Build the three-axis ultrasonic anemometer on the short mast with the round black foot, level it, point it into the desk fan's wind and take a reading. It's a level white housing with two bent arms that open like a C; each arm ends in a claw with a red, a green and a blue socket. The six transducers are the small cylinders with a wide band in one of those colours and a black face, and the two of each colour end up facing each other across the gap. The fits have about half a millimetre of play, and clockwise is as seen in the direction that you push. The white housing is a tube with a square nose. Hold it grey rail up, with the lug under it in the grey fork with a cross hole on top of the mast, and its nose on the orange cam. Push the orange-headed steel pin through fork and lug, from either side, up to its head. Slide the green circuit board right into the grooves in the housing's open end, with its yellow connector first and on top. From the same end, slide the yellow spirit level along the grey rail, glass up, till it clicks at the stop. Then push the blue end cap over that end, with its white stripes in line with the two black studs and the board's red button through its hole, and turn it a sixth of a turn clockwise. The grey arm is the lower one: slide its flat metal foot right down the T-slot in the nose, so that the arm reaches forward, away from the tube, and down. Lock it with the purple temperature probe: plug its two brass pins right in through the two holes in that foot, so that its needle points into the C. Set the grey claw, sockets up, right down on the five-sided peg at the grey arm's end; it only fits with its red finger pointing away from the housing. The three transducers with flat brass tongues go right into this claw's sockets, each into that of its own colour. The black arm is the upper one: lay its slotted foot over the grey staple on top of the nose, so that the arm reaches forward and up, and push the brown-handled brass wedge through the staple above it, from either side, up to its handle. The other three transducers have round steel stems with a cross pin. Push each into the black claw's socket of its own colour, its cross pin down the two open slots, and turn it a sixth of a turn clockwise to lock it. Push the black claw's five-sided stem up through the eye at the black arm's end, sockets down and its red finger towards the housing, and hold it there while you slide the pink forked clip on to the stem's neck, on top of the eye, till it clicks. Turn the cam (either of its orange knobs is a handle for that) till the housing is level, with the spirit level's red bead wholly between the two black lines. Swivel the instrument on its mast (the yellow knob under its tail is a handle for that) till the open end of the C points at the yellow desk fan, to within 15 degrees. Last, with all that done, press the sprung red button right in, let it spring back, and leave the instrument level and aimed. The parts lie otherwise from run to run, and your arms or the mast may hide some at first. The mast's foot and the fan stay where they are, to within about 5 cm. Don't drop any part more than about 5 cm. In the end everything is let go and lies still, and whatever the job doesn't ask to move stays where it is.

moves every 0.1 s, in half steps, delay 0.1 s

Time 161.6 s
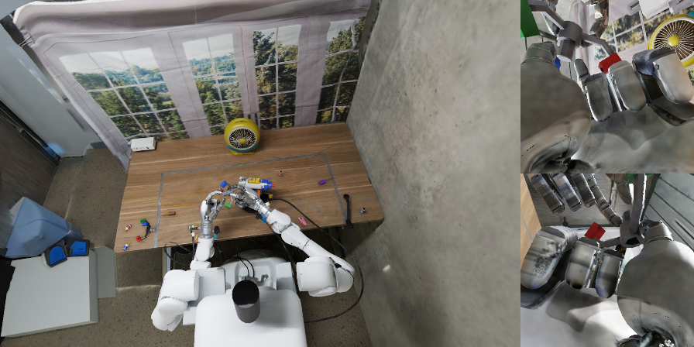C557 R462780407415452480542461418024e579791317 L454781404581454535462503592027e408795282

L508492504
L510492505
L512494505
L508494504
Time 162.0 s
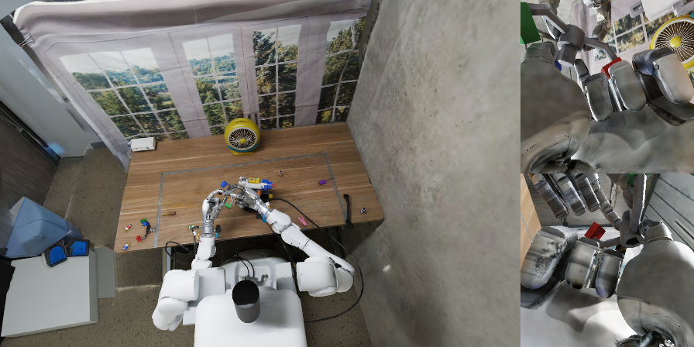C557 R462780407415452480542461418024e579791317 L456779405581454535462503592027e408795282

L502498502500500500471
L502498500500500500471
L502500498500500500487
L502500498500500500487
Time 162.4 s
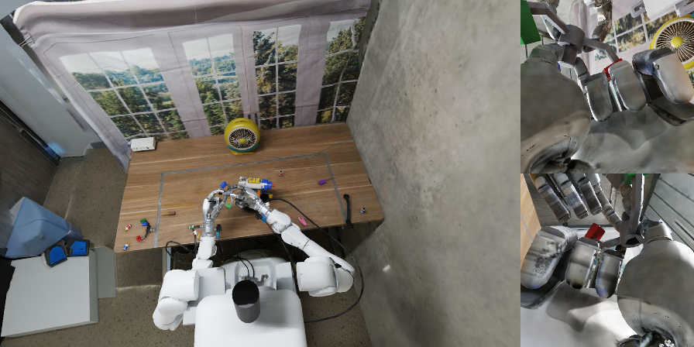C557 R462779407415452480542461418024e579791317 L457779405581454536461503592015e409795282

L502500500500500500487
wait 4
R500500500500500500519
R500500500500500500519
R500500500500500500516
hold
hold
